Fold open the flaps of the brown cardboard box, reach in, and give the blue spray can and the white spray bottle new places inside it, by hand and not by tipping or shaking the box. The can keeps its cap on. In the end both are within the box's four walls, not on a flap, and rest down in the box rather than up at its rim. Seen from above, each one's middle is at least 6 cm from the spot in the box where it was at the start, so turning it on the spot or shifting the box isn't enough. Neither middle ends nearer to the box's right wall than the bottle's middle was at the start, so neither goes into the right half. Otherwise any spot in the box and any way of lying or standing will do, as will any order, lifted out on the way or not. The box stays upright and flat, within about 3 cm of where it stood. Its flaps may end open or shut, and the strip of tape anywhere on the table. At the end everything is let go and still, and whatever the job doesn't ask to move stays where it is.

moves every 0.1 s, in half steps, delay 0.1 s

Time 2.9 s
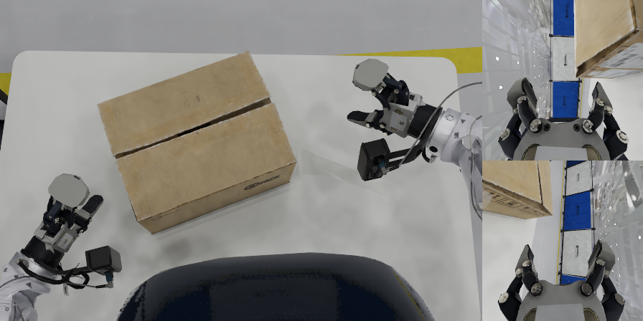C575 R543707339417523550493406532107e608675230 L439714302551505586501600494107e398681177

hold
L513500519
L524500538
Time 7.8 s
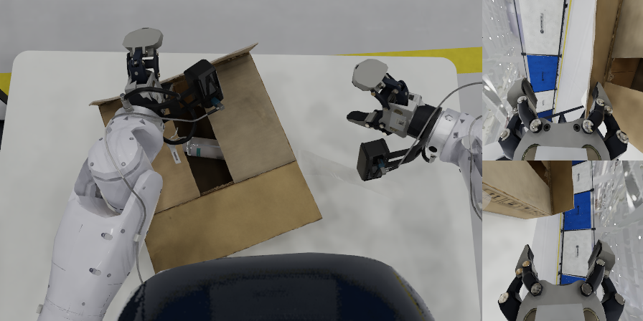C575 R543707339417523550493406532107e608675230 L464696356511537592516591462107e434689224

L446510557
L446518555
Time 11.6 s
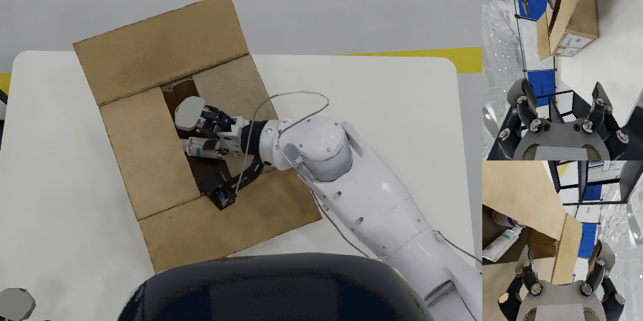C575 R473722326410537525469408523107e570677245 L422715254540537584502591459107e400650136

R454534501
R456528499
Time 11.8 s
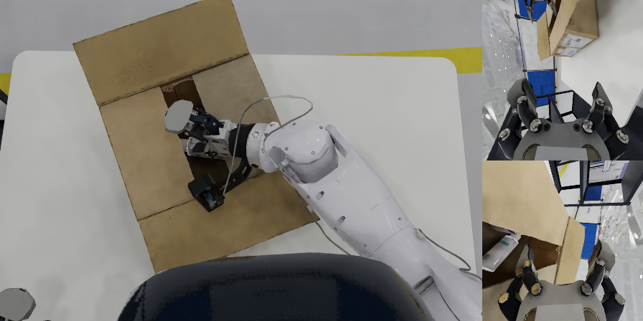C575 R468726326410537525469408523107e564675246 L422715254540537584502591459107e400650136

R470490498
R484454497
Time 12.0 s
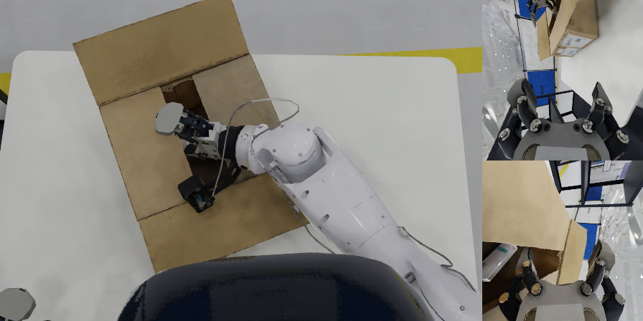C575 R464727326411538524468408523107e562675247 L422715254540537584503591459107e400650136

R486430497
R482426493
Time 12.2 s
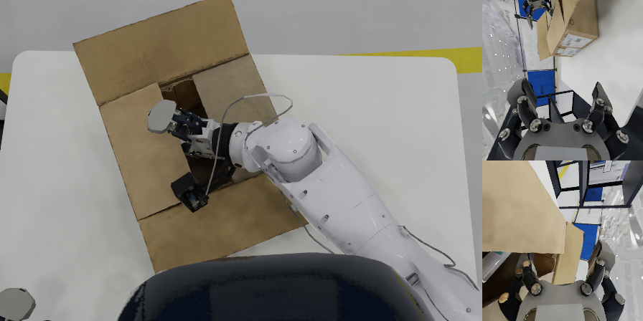C575 R463720325411538525468408523107e564675247 L422715254540537584503591459107e400650136

R471426488
R465430486
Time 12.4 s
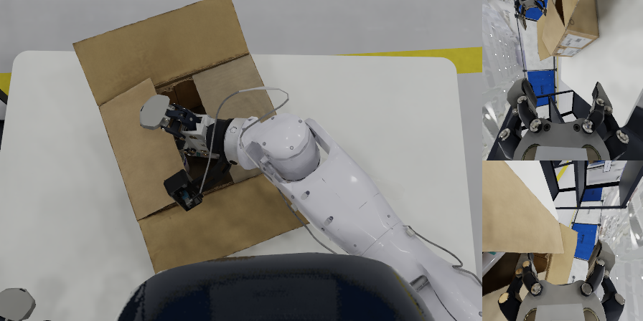C575 R460713324411538525468408523107e565675247 L422715254540537584503591459107e400650136

R455438483500504502500
R447440483498506504500
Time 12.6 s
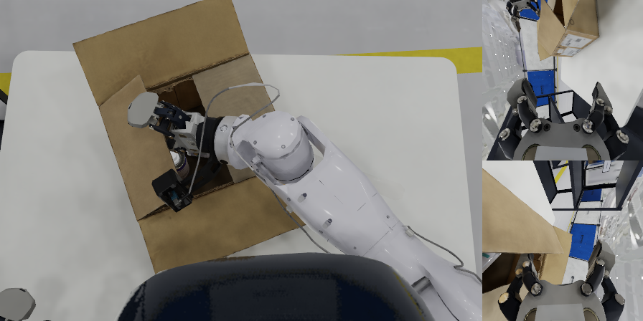C575 R456707323411538526468408524107e565675247 L422715254540537584503591459107e400650136

R438450474498506504500
R434460474498508502500
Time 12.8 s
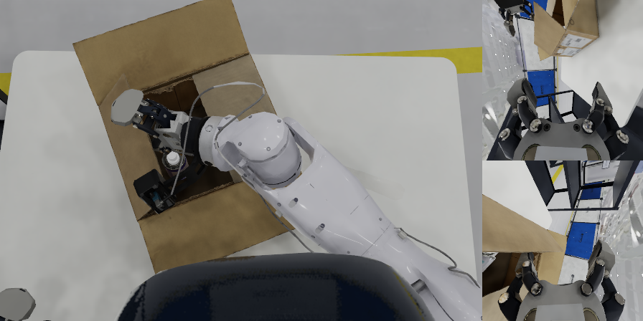C575 R450701321412537528469408525107e562675246 L422715254540537584503591459107e400650136

R428476471496508504500
R426486471496508504500
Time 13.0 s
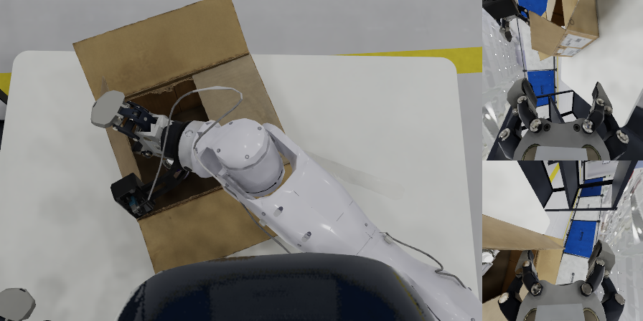C575 R443698319412536531471408527107e557675245 L422715254540537584503591459107e400650136

R428508471494510502500
R430520471494510502500
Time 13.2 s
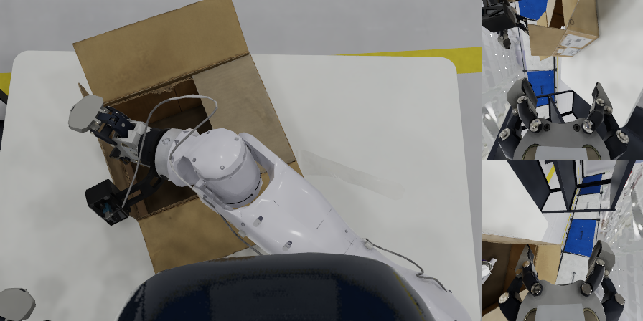C575 R436698316413537534473408529107e552675244 L422715254540537584503591459107e400650136

R438530472494508502500
R446536474496508502500
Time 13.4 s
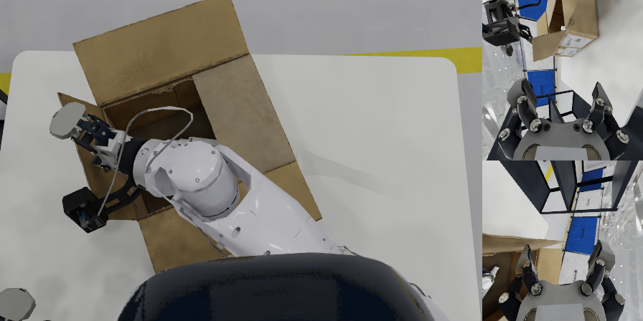C575 R430701314414536536475409532107e546675241 L422715254540537584503591459107e400650136

R493520490494508502500
R536502498492508499500
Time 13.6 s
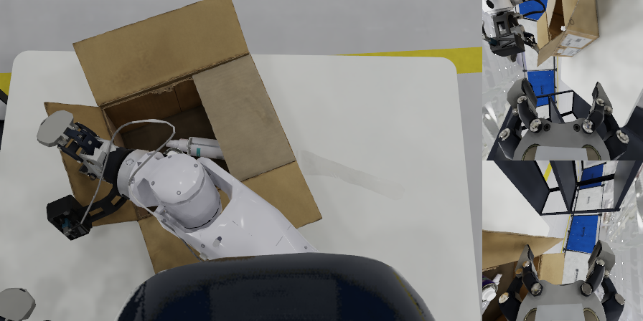C575 R427703312415537537476409534107e545676240 L422715254540537584503591459107e400650136

R583484517490512501500e570530498
R605478519486516501500e585534493
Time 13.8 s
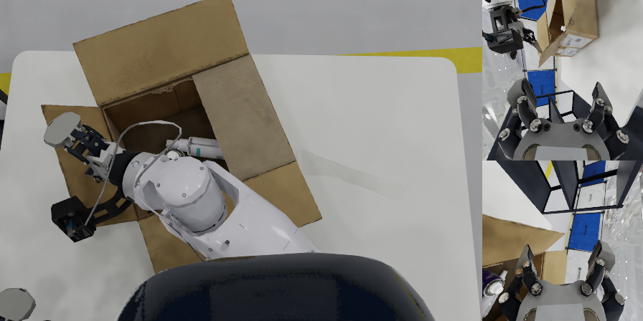C575 R434702313416538539478411539107e550679239 L422715254540537584503591459107e400650136

R623484524486518501500
R627490522488518505500
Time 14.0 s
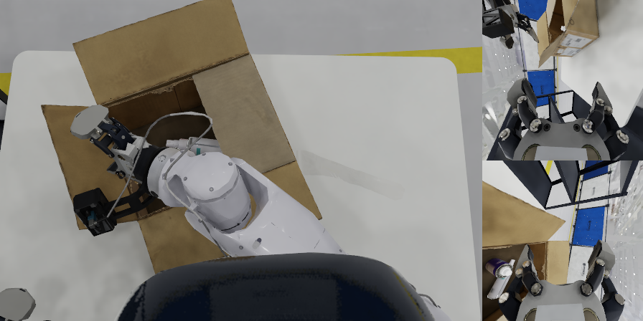C575 R446699315418540542480413545107e558682238 L422715254540537584503591459107e400650136

R635502525488518507500 L519494519
R635510523486518507500 L538490536
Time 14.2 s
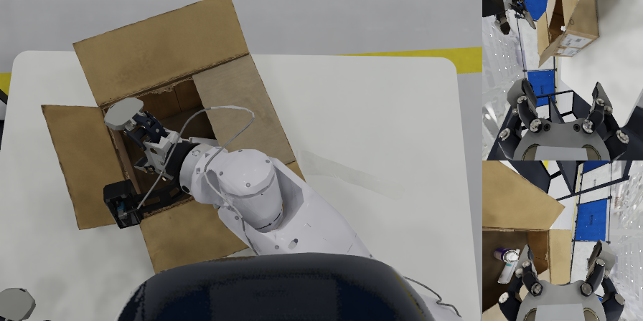C575 R459699317420539545486414549107e566686235 L422715255539538584503591458107e399650137

R635512525486518507500 L568480560502504500500
R633510524488518507500 L583476575
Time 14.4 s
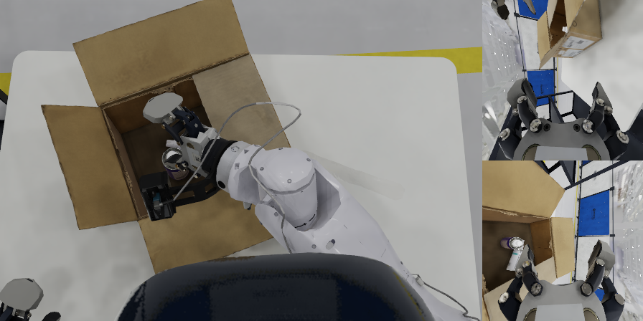C575 R472700320422540548491417555107e573688231 L428714261539538584503591458107e397653140

R633512524488518505500 L593468584
R633512522486518505500e580498475 L597468584502506500500
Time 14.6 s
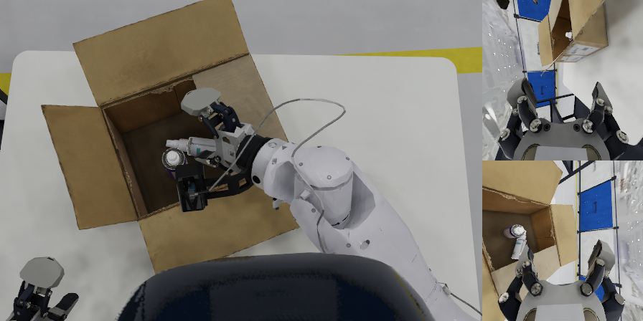C575 R485700322424540551497419559107e580689228 L436712269539538584502591458107e395659147

R633510522486518507500e582492477 L599468586502506500500
R637510527490518505500 L599468586
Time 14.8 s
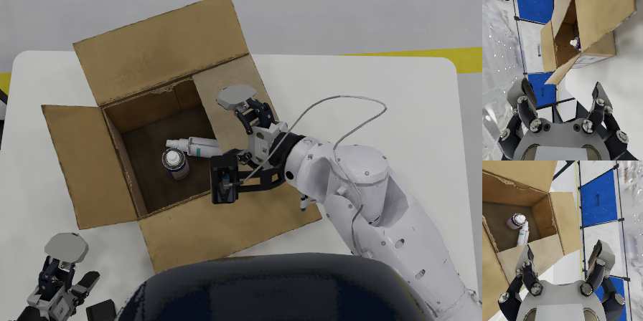C575 R498701324425540553503423563107e587689225 L445709278539538584501591458107e393665156

R635512523490520507500 L595468584
R635512519488520507500 L589470580504504500500
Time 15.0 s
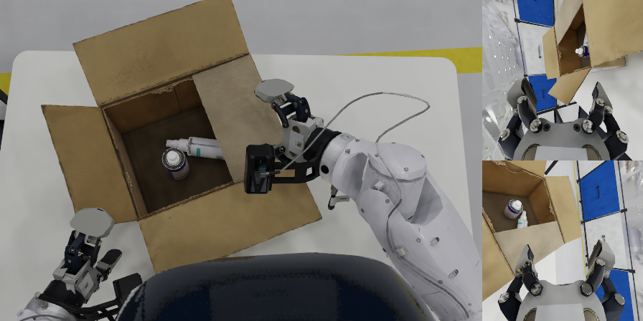C575 R511702327428540557510425565107e594688222 L455706287540538583501591458107e395673165

R633516512485524509500e561488462 L573492585
R633516512487528513500e561486458 L560512590502504500500
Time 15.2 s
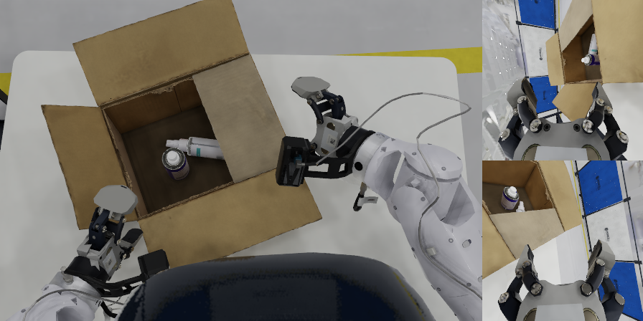C575 R524703329431540560519429568107e599687218 L462705295541537583500591459107e399681174

R636522509487526511500 L556528600
R636522509487526511500 L557532608500504500500
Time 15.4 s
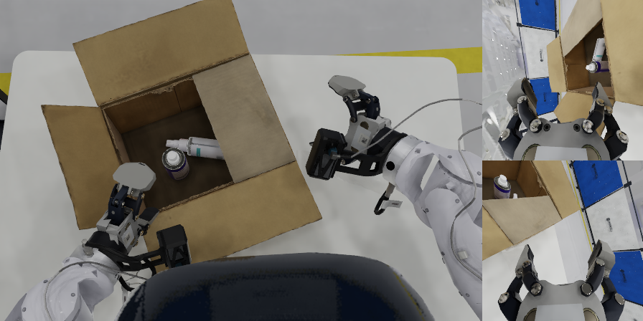C575 R537704330435539565529434569107e604686214 L468708305541537583500591459107e405687184

R636522511487528511500 L556532602
R636522509487528513500 L548530595500504502500
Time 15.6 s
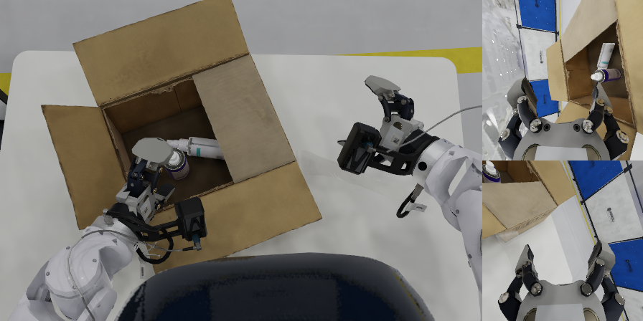C575 R550706331439539569538438569107e607685211 L473711316543537583500591459107e411690194

R628520508487526511500e536482472 L539524573
R620518508489526511500e533480478 L527516554
